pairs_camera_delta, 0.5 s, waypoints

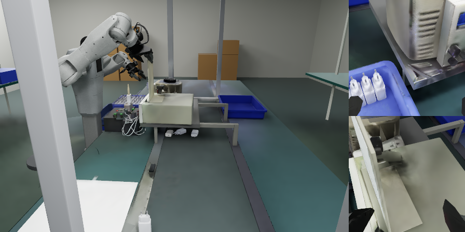R -143 -287 1273, 36 39 85, 89 13 -44, 60. L -256 -299 1957, 72 68 -16, -46 28 -84, 82. Camera 624, -1 -95 -32

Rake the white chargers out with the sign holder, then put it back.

R: position x=-25 y=-48 z=+12 rotation rx=-1.5 ry=-5.5 rz=-0.4 grip=-1
